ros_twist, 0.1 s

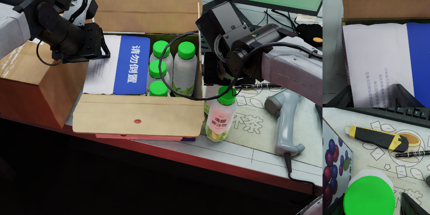R 345 -178 163, 54 -9 -83, -10 -99 4, 52. L 392 105 191, 34 -38 -86, -20 -92 33, 44. Camera -121 -6 751, 54 -3 -84, -6 -100 0

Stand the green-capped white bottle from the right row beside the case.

right_twist: {linear: {x: 0.009, y: -0.006, z: 0.224}, angular: {x: 0.04, y: 0.01, z: 0.09}}
right_gripper: {position: 0.053}
left_twist: {linear: {x: 0.000, y: 0.000, z: 0.000}, angular: {x: 0.04, y: 0.03, z: 0.00}}
left_gripper: {position: 0.041}
